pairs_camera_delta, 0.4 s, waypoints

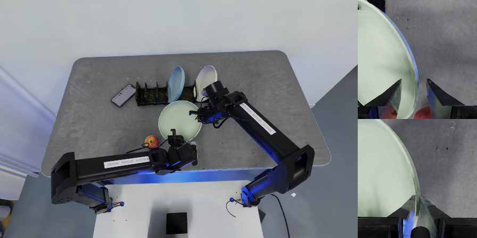R 95 4 820, -34 26 90, 94 10 32, 5. L 1 99 809, 18 -28 94, 9 96 27, 30. Camera 889, -1 -49 -87

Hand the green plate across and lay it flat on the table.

R: position x=+7 y=+1 z=+3 rotation rx=-0.1 ry=-0.5 rz=+0.3 grip=-5 | L: position x=-5 y=+6 z=-21 rotation rx=-0.4 ry=+0.1 rz=+0.1 grip=+1
